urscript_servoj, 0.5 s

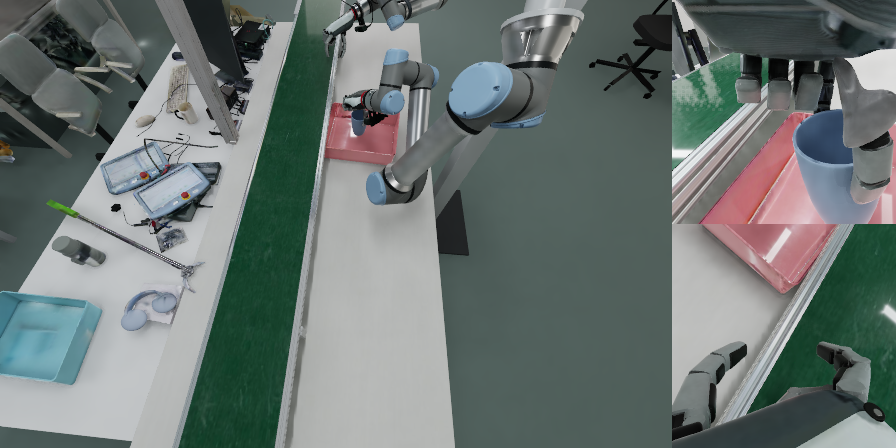R joints 58 -93 127 -196 -94 -79, 533 -355 253, 1 51 -86, 83 47 29, 69, tips 20 93 196, 20 177 192, 5 133 125, -17 130 124, -39 129 119. L joints -27 -138 -126 75 94 123, 396 30 204, -3 0 -100, 52 -85 -1, 75, tips -28 83 200, -29 173 197, -13 128 130, 9 128 128, 30 129 121. Camera 438 1043 1105, 3 -45 -89, -100 -6 0
servoj([1.0071, -1.6262, 2.2140, -3.4291, -1.6390, -1.3794]) # right
rq_move(78) # right
set_thumb([0.020, 0.093, 0.196]) # right
set_index([0.020, 0.177, 0.192]) # right
set_middle([0.005, 0.133, 0.125]) # right
set_ring([-0.017, 0.130, 0.124]) # right
set_little([-0.039, 0.129, 0.119]) # right
servoj([-0.4692, -2.4005, -2.1913, 1.3038, 1.6482, 2.1435]) # left
rq_move(61) # left
set_thumb([-0.028, 0.083, 0.200]) # left
set_index([-0.029, 0.173, 0.197]) # left
set_middle([-0.013, 0.128, 0.130]) # left
set_ring([0.009, 0.128, 0.128]) # left
set_little([0.030, 0.129, 0.121]) # left

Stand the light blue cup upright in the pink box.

servoj([0.8058, -1.4326, 2.3734, -3.9110, -1.6804, -1.8193]) # right
rq_move(97) # right
set_thumb([0.020, 0.096, 0.196]) # right
set_index([0.020, 0.174, 0.192]) # right
servoj([-0.3073, -2.3487, -2.0420, 1.0738, 1.5163, 2.2163]) # left
rq_move(105) # left
